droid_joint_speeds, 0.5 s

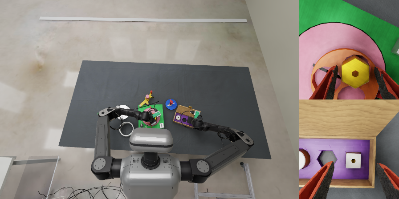R joints 14 114 -40 -50 -87 96, 345 -344 81, 36 -14 -92, -29 -96 3, 59. L joints -17 165 -61 38 80 -42, 352 -14 73, 17 -30 -94, -87 -49 0, 51. Camera 78 5 1225, 37 1 -93, 3 -100 0

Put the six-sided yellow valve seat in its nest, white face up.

[0.00, 0.00, 0.00, 0.00, 0.00, 0.00, 0.38, 0.00, 0.00, -0.01, 0.00, 0.01, 0.01, 0.73]
